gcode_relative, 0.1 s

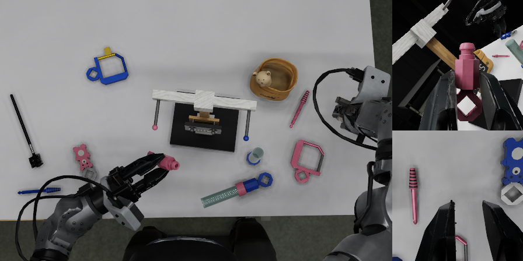R 319 -288 52, 26 4 -97, -36 -92 -13, 25. L 214 57 159, 49 -87 11, -58 -42 -70, 22. Camera 109 0 1028, 18 0 -98, -1 -100 0

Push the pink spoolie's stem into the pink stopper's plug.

T1 G91 G1 X0.8 Y16.1 Z-2.3 A1.7 B0.3 C-0.7 S24.3
T2 G91 G1 X0.0 Y0.0 Z0.0 A0.0 B0.0 C0.0 S0.0
